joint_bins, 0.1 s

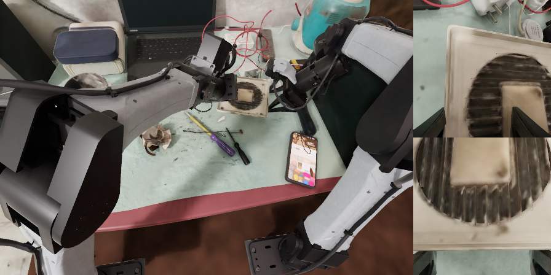R joints -19 120 99 -71 -33 -89, 404 -270 94, 14 52 -84, 94 -33 -5, 75. L joints -37 123 93 -15 10 -30, 443 -140 97, 46 -56 -70, -32 -83 46, 50. Camera 73 5 533, 45 -12 -89, -14 -99 6

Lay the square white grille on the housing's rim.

128 128 127 129 128 128 193 128 128 128 128 127 128 129
